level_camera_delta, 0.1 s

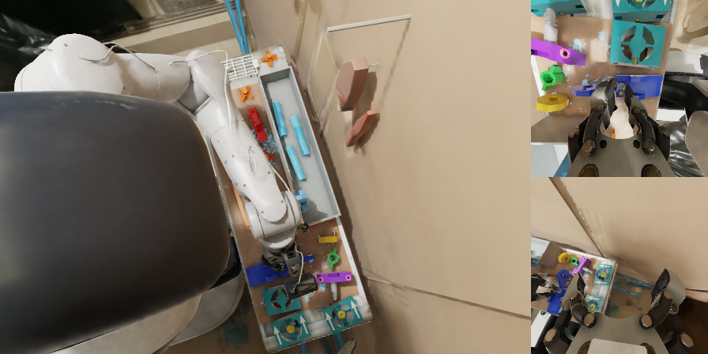R 213 844 -228, 72 55 42, 51 -1 -86, 121. L 43 1007 -37, 12 88 -45, -94 -4 -33, 11. Camera 1056, 0 98 19, 100 0 0

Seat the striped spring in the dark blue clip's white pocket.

L499500499500500500489
